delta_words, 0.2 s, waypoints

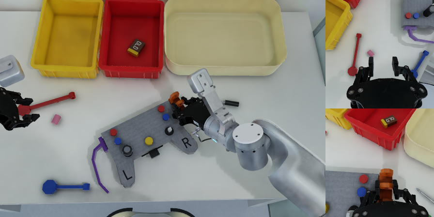R 75 774 317, -48 62 62, 81 4 59, 24. L -270 653 251, 49 82 28, 50 0 -87, 34. Camera 857, 3 93 37, 100 -3 0

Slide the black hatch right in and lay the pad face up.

R right 6 down 28 near 4 tipnear 2 ccw 6 tipright 2 close 24 L near 1 tipaway 0 open 2
